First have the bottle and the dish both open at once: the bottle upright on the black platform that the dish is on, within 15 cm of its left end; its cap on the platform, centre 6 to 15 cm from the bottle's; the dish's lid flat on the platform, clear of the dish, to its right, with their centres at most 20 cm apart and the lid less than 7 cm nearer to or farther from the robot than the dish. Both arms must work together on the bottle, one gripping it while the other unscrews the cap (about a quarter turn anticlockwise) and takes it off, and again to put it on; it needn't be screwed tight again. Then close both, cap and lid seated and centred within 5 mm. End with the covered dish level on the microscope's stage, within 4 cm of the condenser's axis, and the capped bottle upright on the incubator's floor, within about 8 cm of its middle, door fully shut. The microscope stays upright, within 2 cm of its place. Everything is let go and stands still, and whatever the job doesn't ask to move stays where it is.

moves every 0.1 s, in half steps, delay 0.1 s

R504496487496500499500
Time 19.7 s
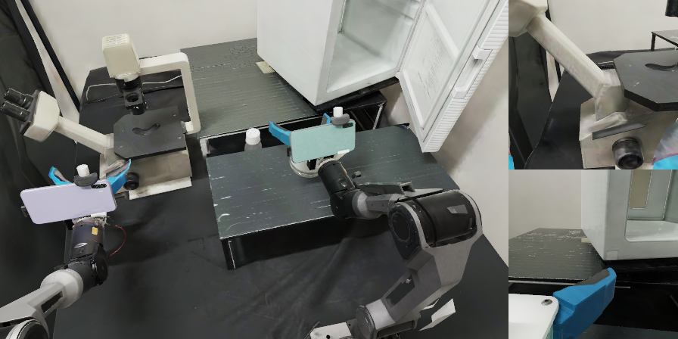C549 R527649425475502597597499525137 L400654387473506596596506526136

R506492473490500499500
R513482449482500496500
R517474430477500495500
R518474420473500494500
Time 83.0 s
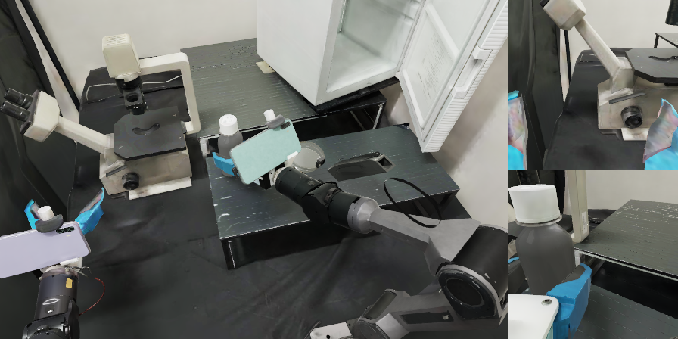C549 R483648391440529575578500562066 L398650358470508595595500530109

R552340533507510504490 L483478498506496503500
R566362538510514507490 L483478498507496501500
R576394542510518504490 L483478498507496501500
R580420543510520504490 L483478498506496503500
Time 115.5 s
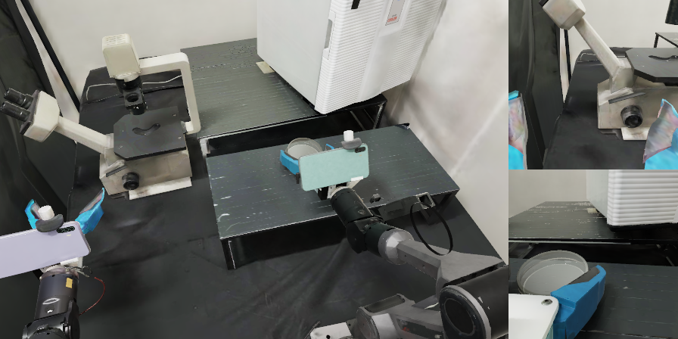C549 R531657402475519595597501525108 L398650358470508595595500530109

L482476496506494503500
L483476498507494504500
L482476496507494504500
L482476496507496501500
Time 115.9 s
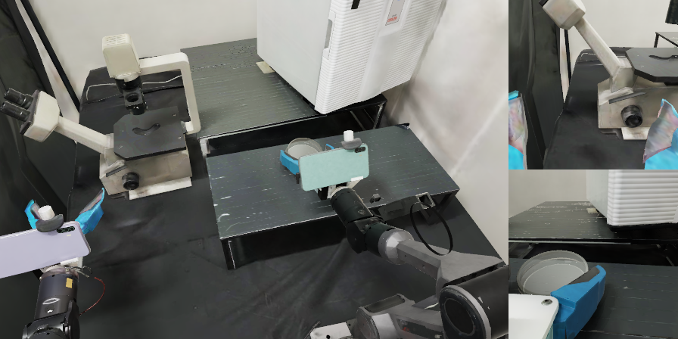C549 R531657402475519595597501525108 L398650358470508595595500530109

L483476498507496501500
L483476498507496501500
L483476498507496501500
L482476496507494504500
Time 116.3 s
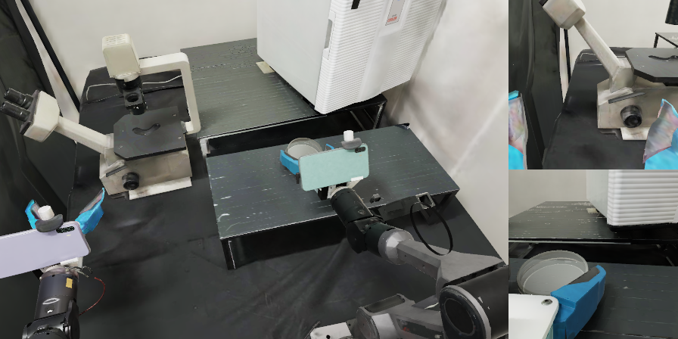C549 R531657402475519595597501525108 L398650358470508595595500530109

R501492496500500500495 L483476498507494504500
R503486491500500500495 L480476498507494504500
R503488491499500499492 L482476496507496501500
R501488496500500500492 L483476498507496501500
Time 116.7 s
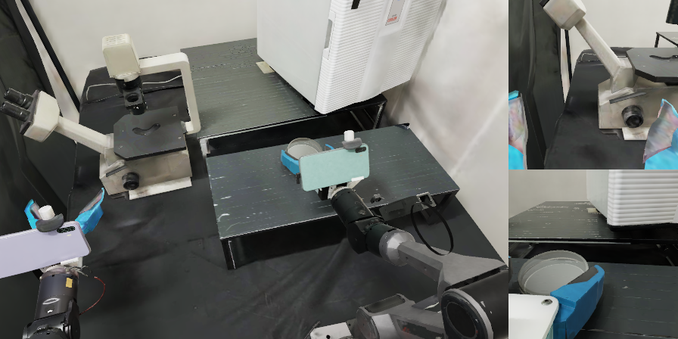C549 R531657401475519595597501525103 L398650358470508595595501530109

R503490500500500500492 L483478498507496501500
R501488501503500500493 L483476498507496501500
R500488500 L482476496507496501500
R501486501 L482476496506494503500
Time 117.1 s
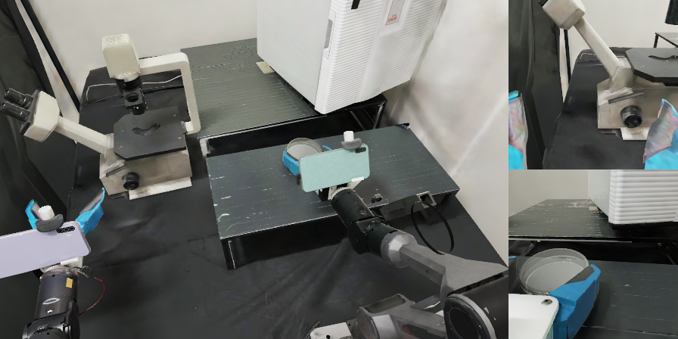C549 R531657401474520595597501526092 L398650358470508595595500530109

R501486501 L483476498507494504500
R501486501 L482476496507494504500
R503486503 L482476496507496501500
R501486501 L483476498507496501500
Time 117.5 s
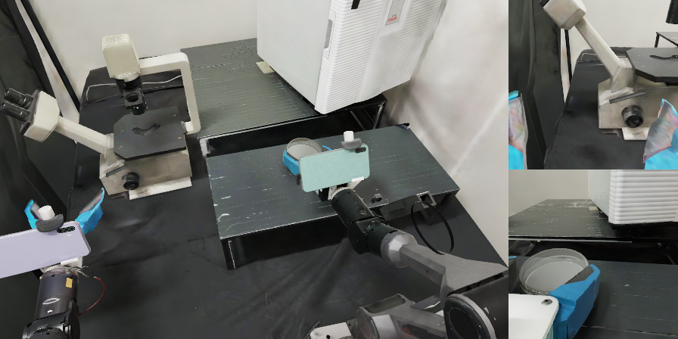C549 R531657401474520595597500526091 L398650358470508595595501530109

R501488501 L483476498507496501500
R503488503 L483476498507496501500
R503488503 L482476496507494504500
R502486507 L482476496507494504500
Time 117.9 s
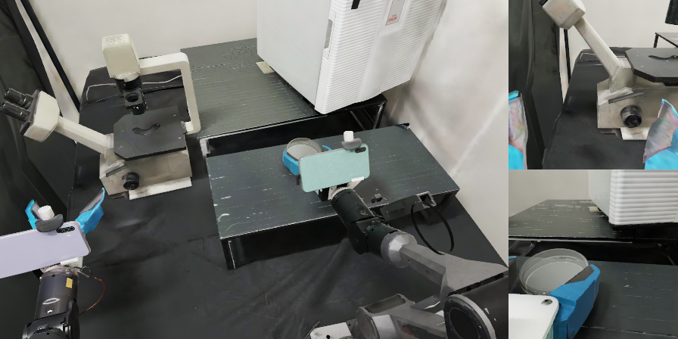C549 R531657401474520595596500526091 L398650358470508595595500530109

R502484510 L482476496507494504500
R500484514 L483476498507496501500
R498490517 L483476498507496501500
R499496518 L483476498507496501500
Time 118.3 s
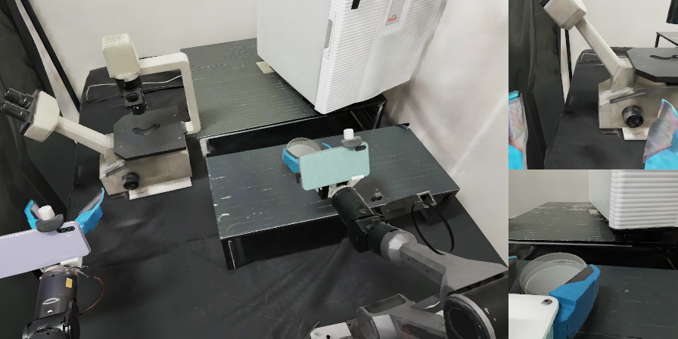C549 R530656401474519595596500527091 L398650358470508595595501530109

R499498518 L483476498507496501500
R500494514 L483476498506496503500
R502494510 L483476498507496504500
R502494507500502500518 L482476496507494504500
